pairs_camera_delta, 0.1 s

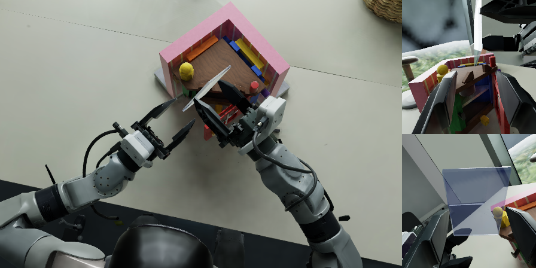R 15 -66 709, -67 -74 0, 56 -51 65, 63. L -33 -36 749, 74 -67 -8, 67 74 -2, 43. Camera 936, 0 -25 -97

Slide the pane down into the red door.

R: rotation rx=+0.1 ry=+0.0 rz=+0.0 grip=-40 | L: position x=+5 y=-5 z=+0 rotation rx=+0.1 ry=-0.1 rz=+0.0 grip=+2
